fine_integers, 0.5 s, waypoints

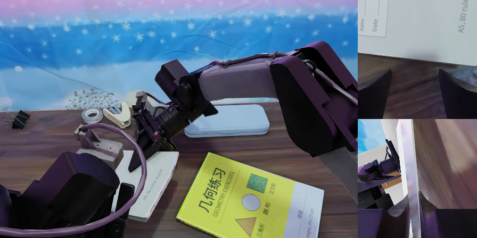R 298 123 46, -42 79 -44, 11 -44 -89, 9. L 172 161 51, 70 -21 -69, -29 -96 0, 66. Camera -110 38 532, 75 -1 -66, -2 -100 0
29787,12340,4645,-20112,-3873,3660,875,17226,16061,5096,27521,-4127,11891,6595

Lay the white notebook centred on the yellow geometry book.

30511,12436,8212,-19815,-3908,3357,0,17293,15990,5259,27483,-4111,11924,6642
